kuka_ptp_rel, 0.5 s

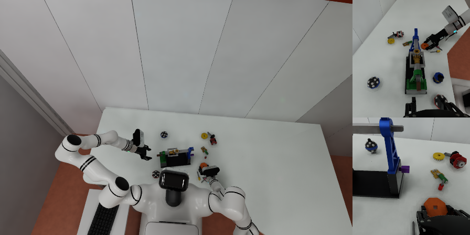R joints -22 104 48 100 -12 -23 212, 292 -189 17, 68 20 -70, 28 -96 -1, 49. L joints -57 -40 -8 -104 -154 27 -93, 292 175 199, 11 -54 -83, -98 -20 0, 49. Camera -161 6 1423, 51 2 -86, 8 -100 3

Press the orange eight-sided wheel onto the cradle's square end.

R: PTP_REL {A1 -0.01, A2 -1.15, A3 -0.28, A4 3.10, A5 0.85, A6 -2.48, A7 -0.05}
R: GRIP(6.4)
L: PTP_REL {A1 2.28, A2 -0.07, A3 -1.64, A4 -0.08, A5 -2.36, A6 0.00, A7 0.08}
L: GRIP(49.7)
